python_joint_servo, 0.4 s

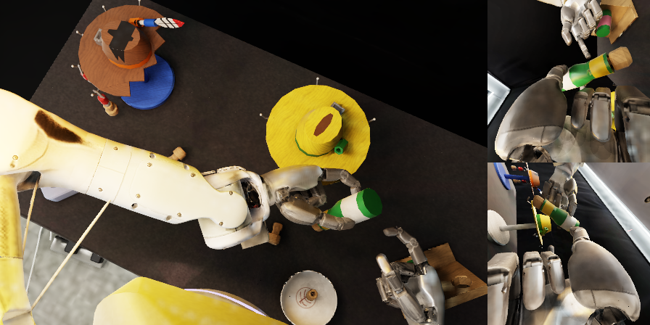R joints 80 -77 -35 113 -8 -10 36, 367 -168 208, 25 94 22, -75 5 66, 57, tips -49 -61 198, -48 -130 202, -22 -78 100, -2 -81 93, 16 -87 81. L joints 92 -38 -24 114 -20 -38 -4, 393 -85 247, -7 -96 -26, 87 7 -48, 44, tips -47 70 193, -46 129 199, -20 79 100, 0 81 94, 18 85 83. Camera 246 37 955, 20 10 -98, 45 -90 0
right.servo_j([1.390, -1.351, -0.619, 1.980, -0.132, -0.172, 0.634])
right.gripper.move(0.057)
right.move_thumb(-0.049, -0.061, 0.198)
right.move_index(-0.048, -0.130, 0.202)
right.move_middle(-0.022, -0.078, 0.100)
right.move_ring(-0.002, -0.081, 0.093)
right.move_little(0.016, -0.087, 0.081)
left.servo_j([1.599, -0.672, -0.421, 1.988, -0.343, -0.655, -0.076])
left.gripper.move(0.044)
left.move_thumb(-0.047, 0.070, 0.193)
left.move_index(-0.046, 0.129, 0.199)
left.move_middle(-0.020, 0.079, 0.100)
left.move_ring(0.000, 0.081, 0.094)
left.move_little(0.018, 0.085, 0.083)

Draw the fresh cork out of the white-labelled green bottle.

right.servo_j([0.709, -1.215, 0.062, 1.815, -0.320, -0.040, 0.687])
right.gripper.move(0.053)
right.move_thumb(-0.049, -0.063, 0.198)
right.move_index(-0.047, -0.128, 0.201)
right.move_middle(-0.022, -0.078, 0.099)
left.servo_j([1.522, -0.572, -0.284, 1.923, -0.187, -0.696, -0.077])
left.gripper.move(0.000)
left.move_index(-0.046, 0.128, 0.199)
